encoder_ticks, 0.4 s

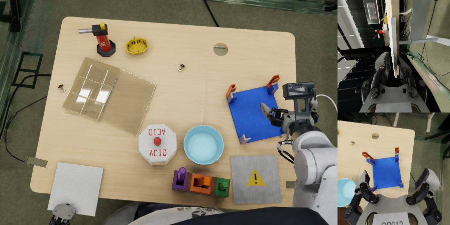R joints -101 -78 95 -128 -76 -5 66, 448 -243 145, 80 13 -59, 16 -99 0, 126. L joints -38 95 61 -81 154 49 57, 122 343 5, 97 -22 -13, -12 3 -99, 18. Camera 125 50 1030, 29 2 -96, 8 -100 0
904,1155,3124,594,1179,1990,2798,126,1620,3132,2741,1127,3802,2604,2700,18

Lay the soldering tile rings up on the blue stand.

904,1155,3124,594,1179,1990,2798,126,1620,3133,2740,1124,3805,2602,2697,0
